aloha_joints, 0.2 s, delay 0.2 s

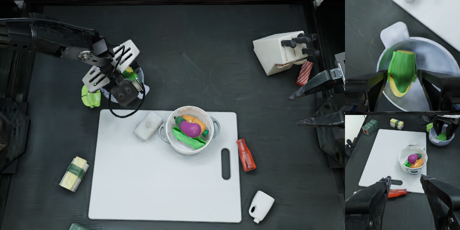R joints 1 -68 62 6 32 -6, -23 -231 237, -9 89 -45, 100 10 0, 42. L joints 22 5 36 3 31 75, 151 116 37, 14 -29 -95, -53 79 -31, 46. Camera -225 13 761, 35 -2 -94, -2 -100 1
[0.379, 0.094, 0.621, 0.055, 0.536, 1.316, 0.75, 0.024, -1.194, 1.084, 0.111, 0.566, -0.109, 0.69]

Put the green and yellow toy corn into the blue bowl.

[0.372, 0.109, 0.630, 0.063, 0.513, 1.299, 0.00, 0.024, -1.194, 1.084, 0.111, 0.566, -0.109, 0.69]
